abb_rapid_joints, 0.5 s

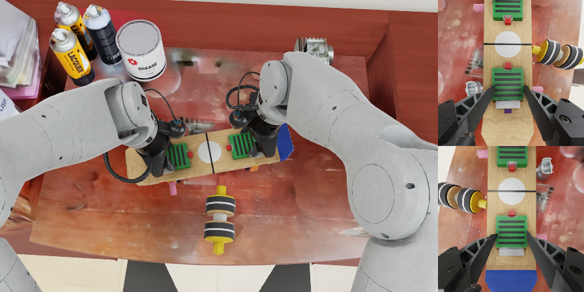R joints -142 84 111 -79 81 -1 53, 464 -57 112, -6 24 -97, 97 24 0, 59. L joints 132 71 -108 -102 -95 18 -35, 421 118 113, 5 -24 -97, -97 -25 1, 60. Camera 103 -12 972, 38 2 -93, 6 -100 0
T_ROB_R: MoveAbsJ [-142.1,84.4,111.3,-79.4,81.5,-1.0,52.8], vmax, fine, tool0;
T_ROB_R: g_MoveTo 59.4;
T_ROB_L: MoveAbsJ [131.7,71.3,-107.5,-101.5,-95.4,17.6,-34.6], vmax, fine, tool0;
T_ROB_L: g_MoveTo 59.6;

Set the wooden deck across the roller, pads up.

T_ROB_R: MoveAbsJ [-137.3,82.5,111.3,-86.0,82.5,0.9,50.9], vmax, fine, tool0;
T_ROB_R: g_MoveTo 18.3;
T_ROB_L: MoveAbsJ [128.3,70.5,-107.5,-104.9,-94.6,17.3,-35.1], vmax, fine, tool0;
T_ROB_L: g_MoveTo 18.6;
